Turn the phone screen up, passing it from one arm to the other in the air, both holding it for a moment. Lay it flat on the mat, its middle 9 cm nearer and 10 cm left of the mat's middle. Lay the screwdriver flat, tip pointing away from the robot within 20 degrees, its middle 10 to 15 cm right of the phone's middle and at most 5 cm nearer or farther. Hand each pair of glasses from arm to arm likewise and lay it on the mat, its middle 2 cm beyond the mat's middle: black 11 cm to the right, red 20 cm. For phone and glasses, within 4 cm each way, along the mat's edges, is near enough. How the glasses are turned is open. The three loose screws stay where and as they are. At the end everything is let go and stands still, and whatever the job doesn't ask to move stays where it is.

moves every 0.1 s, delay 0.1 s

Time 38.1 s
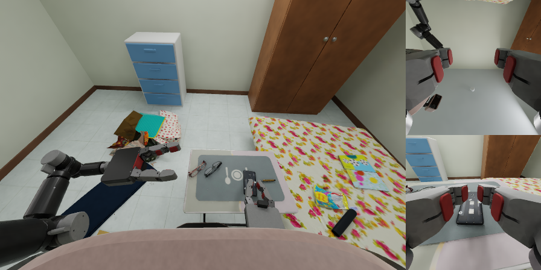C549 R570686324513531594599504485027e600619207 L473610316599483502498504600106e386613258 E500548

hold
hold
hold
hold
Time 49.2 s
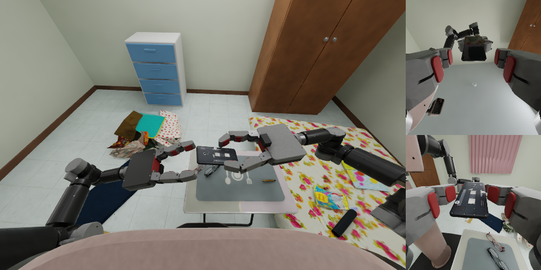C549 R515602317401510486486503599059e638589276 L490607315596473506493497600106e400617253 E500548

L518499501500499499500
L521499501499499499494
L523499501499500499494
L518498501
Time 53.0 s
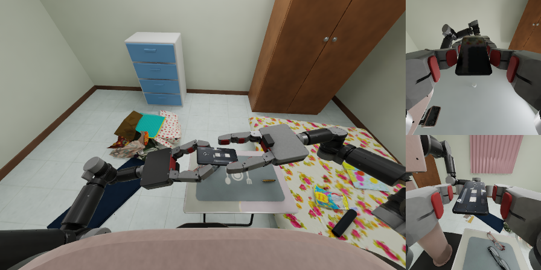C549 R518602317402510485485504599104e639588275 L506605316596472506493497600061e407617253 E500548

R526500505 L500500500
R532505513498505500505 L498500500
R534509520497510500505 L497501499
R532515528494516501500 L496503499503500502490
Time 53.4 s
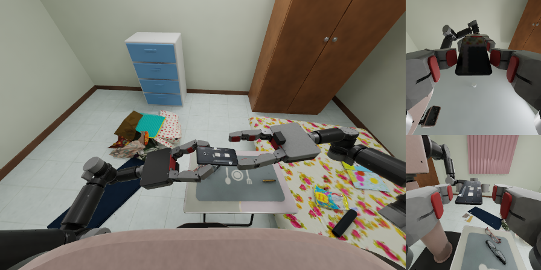C549 R532603322401509492492506600106e643588270 L505605316596472506493498600061e407617253 E500548

R529520535492521502500 L496505500506500504490
R524525540489526503500 L497508500510500506490
R520527545487530504500 L498509500514500508490
R521527544485531505500 L501511500519501510490
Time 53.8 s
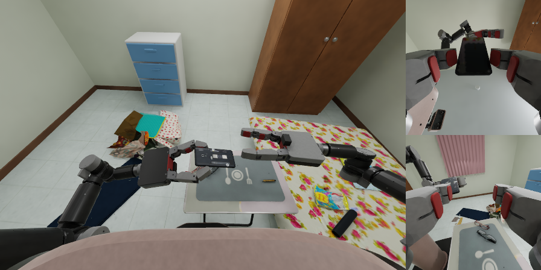C549 R542612341405507529530520593106e648595253 L503609316598479504493484598061e405617255 E500548

R523525544483531506500 L503513500523501511490
R526524542482529507500e491518459 L505515500526501511490
R528523541482528508500 L506517501528502511490
R530524538481528509493 L506519501528502510490
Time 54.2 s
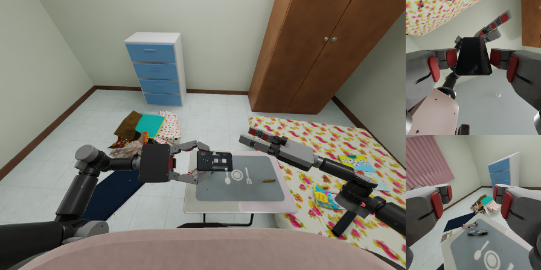C549 R560624363427512567564546562106e652604237 L511617317600496496501447585061e409616261 E500548

R531524534481527509493 L507520501528501509490
R530526528480525509496 L507522501528501509490
R529527524480524509493 L507522502529502509490
R527529518480523508500 L508524502529502508490
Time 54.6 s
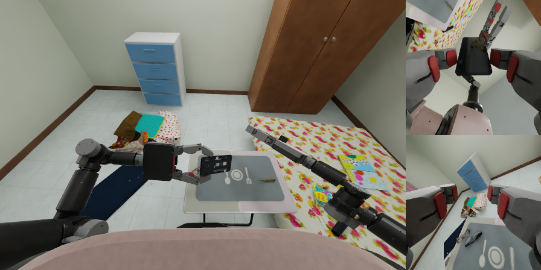C549 R575636376456528585573567516092e647609235 L514626319599512496513417554061e409616262 E500548

R525530513480522508494 L508525501528502507490
R523533504479522508488 L508527501528502507490
R521536499478522508493 L508527502529501508490
R519538491477522507500 L508528501528502508490
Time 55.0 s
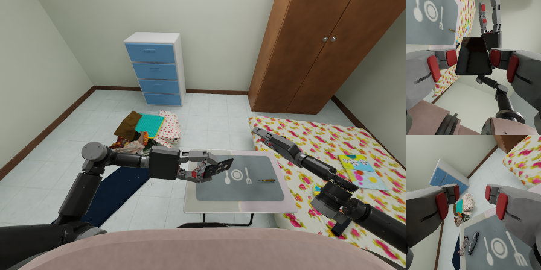C549 R588652379482553583562572468080e641611246 L517638320597525502524404513061e411618259 E500548

R518539484476522506493 L509529500528503508490
R515540475475522505489e459507539 L509531500528503508490
R515540469474522504500e456503538 L509531500528503508490
R512538462474522503500 L509532500528503509490
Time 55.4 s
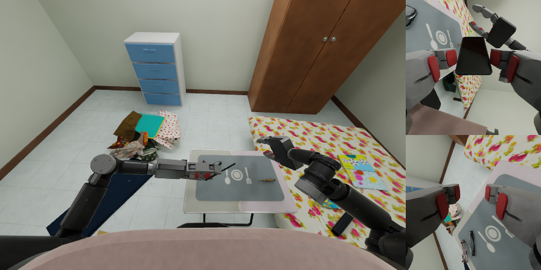C549 R595669369500577563542557430066e629613260 L520649321594533509534409475061e412620253 E500548

R514537458474521501500 L509532499527504509490
R513534455475519500500 L509533499527505510490
R514529453475518498500 L509534499527505510490
R511522459479515498505 L510535498527506510490
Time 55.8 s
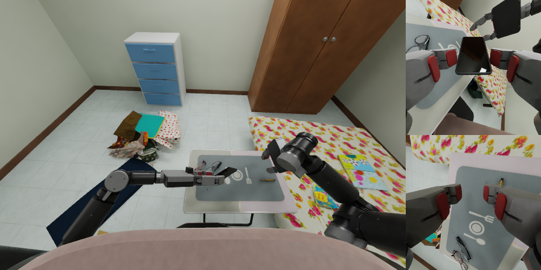C549 R602685349515595526516524404063e615610274 L523663322589541519543434438061e414623245 E500548

R509517467483511498500 L510536498526507510490
R506511477489507499500 L510536497526507510490
R504506486493505499500e491496505 L510536497525506511490
R502503493497502499500 L509535496521505509490
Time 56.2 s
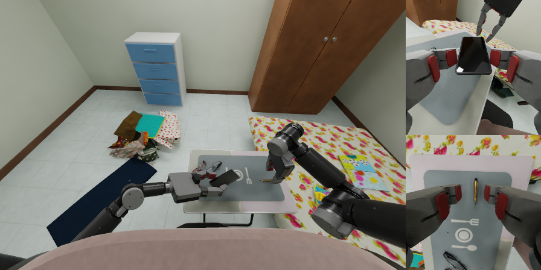C549 R606692336519598501500501400058e609605280 L528680322584545529543477413061e414624239 E500548

R499500499500500500507 L509533497518505507490
L506530498514504506490
L504527498510503505490
L502521499506502502490
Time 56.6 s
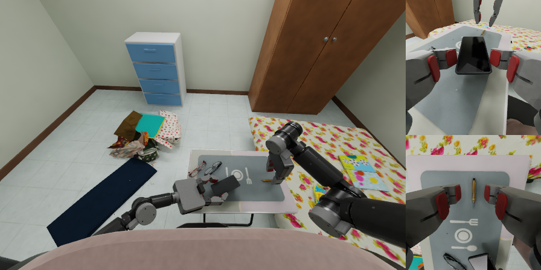C549 R606691336520598501499501400063e608604281 L531692320582546534539498408061e414624238 E500548

L501515500
R500500500500500500507 L500510501
L500506500
L500503500
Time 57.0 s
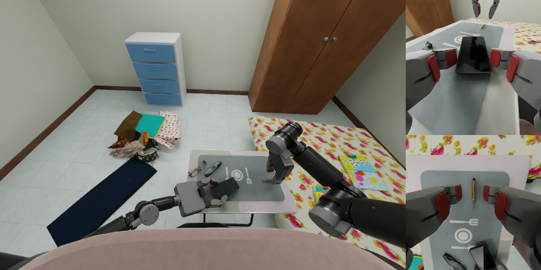C549 R606691336520598501499501400065e608604281 L531698320582545534538502407061e413624242 E500548

hold
hold
R500501500500500500506
hold
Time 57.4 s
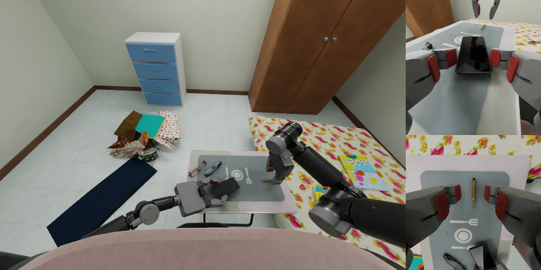C549 R606691336520598501499501400059e608604281 L531698320582545534538502407061e412624243 E500548

R500500500500500500505
hold
hold
hold
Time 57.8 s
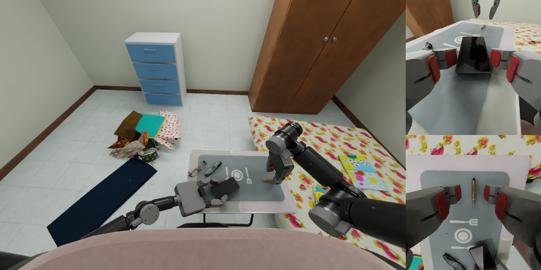C549 R606691336520598501499501400064e608604281 L531698320582545534538502407061e412624243 E500548

hold
R500500500500500500506
hold
hold
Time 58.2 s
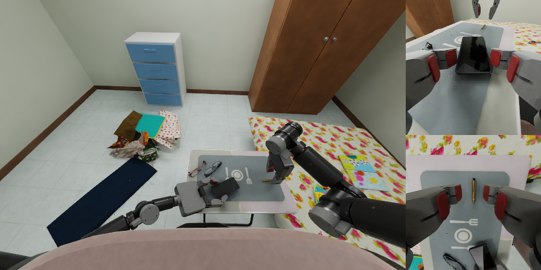C549 R606691336520598501499501400064e608604281 L531698320582545534538502407061e412624243 E500548

hold
hold
R500501500500500500507
hold
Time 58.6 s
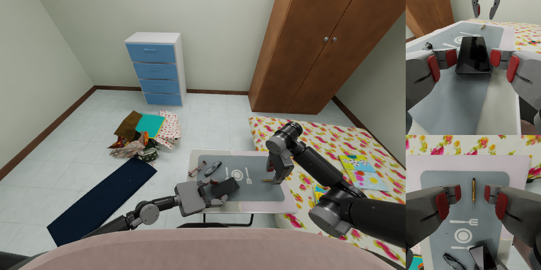C549 R606691336520598501499501400059e608604281 L531698320582545534538502407061e412624243 E500548

hold
hold
hold
R500500500500500500506
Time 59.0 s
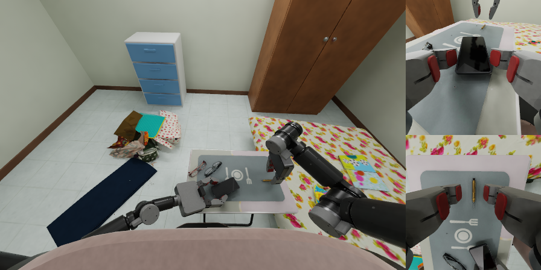C549 R606691336520598501499501400064e608604281 L531698320582545534538502407061e412624243 E500548

hold
R500500500500500500505
hold
hold
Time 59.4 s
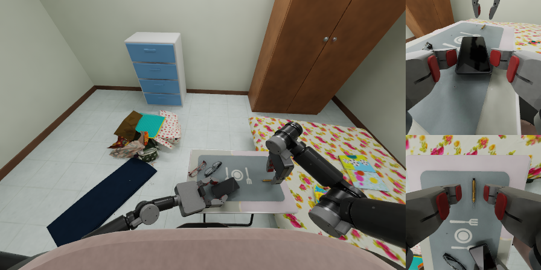C549 R606691336520598501499501400063e608604281 L531698320582545534538502407061e412624243 E500548

hold
hold
R500500500500500500506
hold
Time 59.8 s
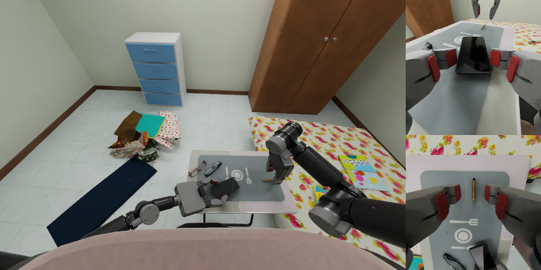C549 R606691336520598501499501400062e608604281 L531698320582545534538502407061e412624243 E500548

hold
hold
hold
R500501500500500500507
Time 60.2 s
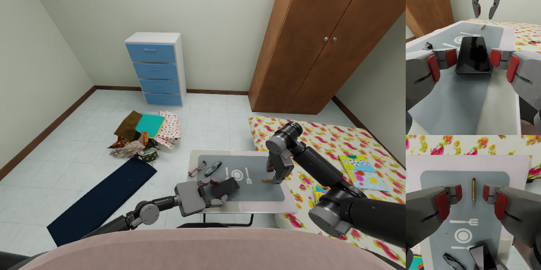C549 R606691336520598501499501400065e608604281 L531698320582545534538502407061e412624243 E500548

hold
hold
hold
hold
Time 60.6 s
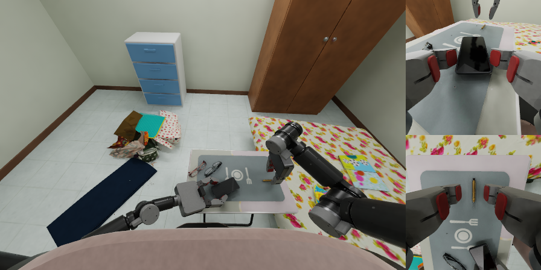C549 R606691336520598501499501400060e608604281 L531698320582545534538502407061e412624243 E500548

R500500500500500500506
hold
R500500500500500500505
hold
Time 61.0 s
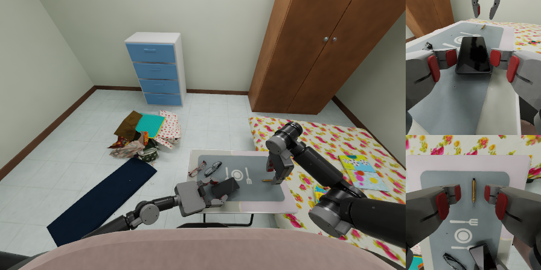C549 R606691336520598501499501400061e608604281 L531698320582545534538502407061e412624243 E500548

hold
hold
hold
R500500500500500500506
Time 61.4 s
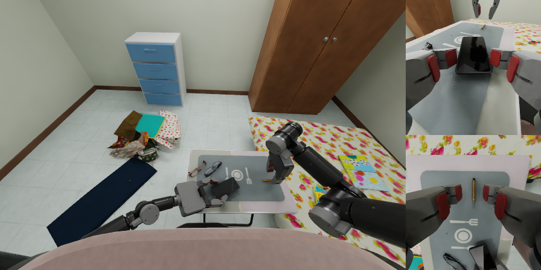C549 R606691336520598501499501400062e608604281 L531698320582545534538502407061e412624243 E500548

hold
hold
hold
hold
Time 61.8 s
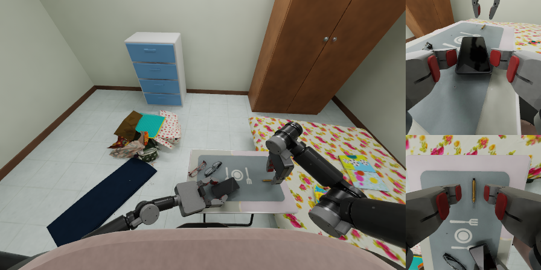C549 R606691336520598501499501400058e608604281 L531698320582545534538502407061e412624243 E500548

R500501500500500500507
hold
hold
hold
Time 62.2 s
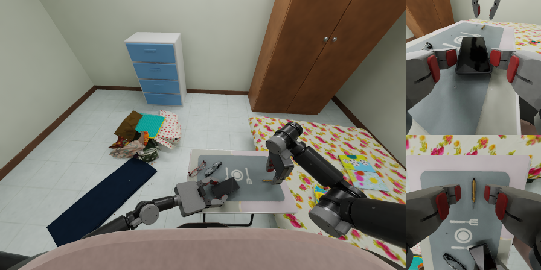C549 R606691336520598501499501400061e608604281 L531698320582545534538502407061e412624243 E500548

hold
R500500500500500500506
hold
R500500500500500500505
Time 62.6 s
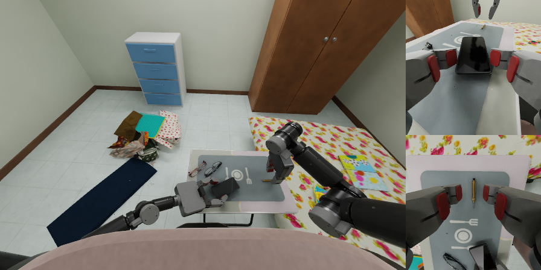C549 R606691336520598501499501400065e608604281 L531698320582545534538502407061e412624243 E500548

hold
hold
hold
hold
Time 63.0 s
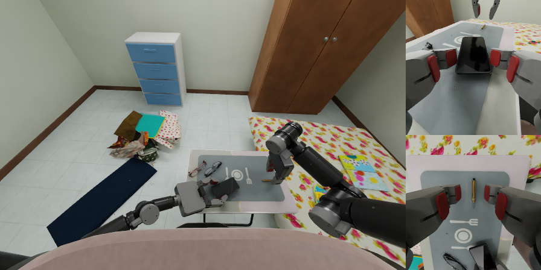C549 R606691336520598501499501400061e608604281 L531698320582545534538502407061e412624243 E500548

R500500500500500500506
hold
hold
hold
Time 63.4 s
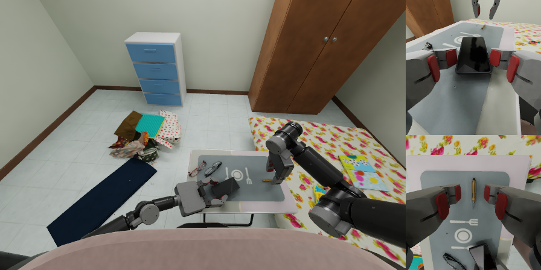C549 R606691336520598501499501400063e608604281 L531698320582545534538502407061e412624243 E500548

hold
R500500500500500500507
hold
hold
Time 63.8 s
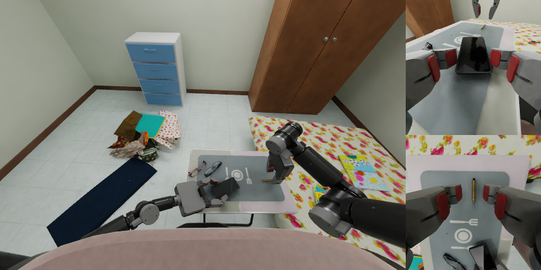C549 R606691336520598501499501400062e608604281 L531698320582545534538502407061e412624243 E500548

hold
hold
R500501500500500500506
hold
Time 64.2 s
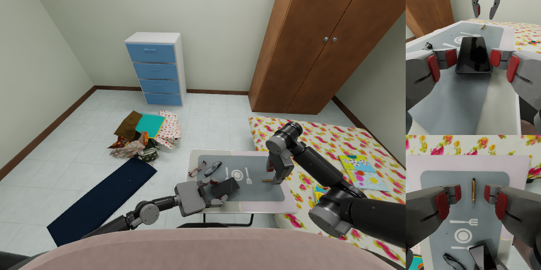C549 R606691336520598501499501400061e608604281 L531698320582545534538502407061e412624243 E500548

R500500500500500500505
hold
hold
hold
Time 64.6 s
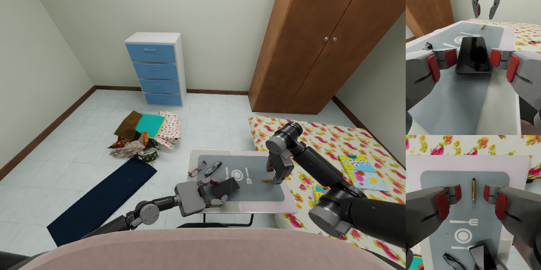C549 R606691336520598501499501400063e608604281 L531698320582545534538502407061e412624243 E500548

hold
R500500500500500500506
hold
hold
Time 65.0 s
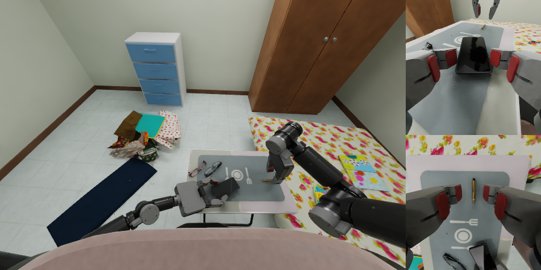C549 R606691336520598501499501400061e608604281 L531698320582545534538502407061e412624243 E500548

hold
hold
R500500500500500500507
hold
